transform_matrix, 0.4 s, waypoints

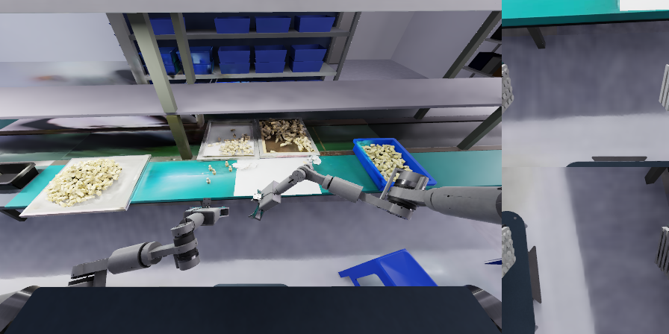R 478 -5 78, 7 51 -86, 99 -14 0, 81. L 425 160 172, 61 0 -79, -1 -100 0, 81. Base. Camera 59 1 818, 69 0 -73, 0 -100 0
right matrix: 0.126 0.989 0.072 0.478 0.847 -0.145 0.512 -0.005 0.517 -0.004 -0.856 0.078; gripper: 0.081
left matrix: 0.792 -0.005 0.611 0.425 -0.003 -1.000 -0.004 0.160 0.611 0.002 -0.792 0.172; gripper: 0.081
base: 0.000 0.000 0.000

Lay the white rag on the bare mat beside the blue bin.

right matrix: 0.124 0.990 0.071 0.478 0.847 -0.143 0.512 -0.005 0.517 -0.003 -0.856 0.078
left matrix: 0.791 -0.006 0.611 0.425 -0.004 -1.000 -0.005 0.159 0.611 0.002 -0.791 0.172
base: 0.020 0.000 0.003
